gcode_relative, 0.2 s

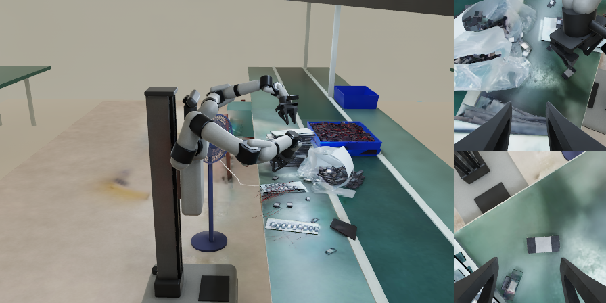R 426 73 66, -40 26 -88, 54 84 0, 57. L 498 230 248, 23 -61 -76, -94 -35 0, 33. Base. Camera 243 -1807 834, -3 94 -34, 100 3 0

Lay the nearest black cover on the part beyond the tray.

T1 G91 G1 X-0.2 Y14.2 Z-6.0 A-0.1 B0.3 C3.8 S57.8
T2 G91 G1 X0.0 Y0.0 Z0.0 A0.0 B0.0 C0.0 S34.4
